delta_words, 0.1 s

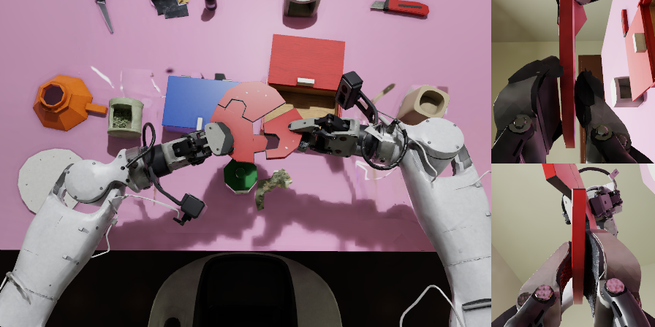R 85 742 194, -98 3 19, -4 93 -37, 7. L -34 743 176, 95 0 32, 0 100 0, 7. Camera 925, 0 98 17, 100 0 0

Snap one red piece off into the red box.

R right 12 down 1 near 1 tipaway 0 close 7 L right 0 tipaway 0 close 7
